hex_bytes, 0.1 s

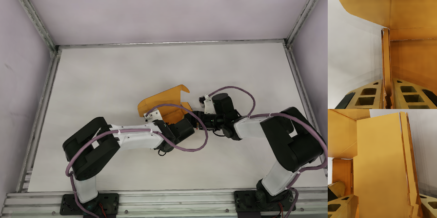R 75 903 444, -75 59 31, 66 71 23, 55. L -59 906 402, -25 77 58, 91 -1 41, 7. Camera 943, -2 87 48, 100 3 0

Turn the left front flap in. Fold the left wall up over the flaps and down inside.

8008008008008008006C5800800800800800800F4F
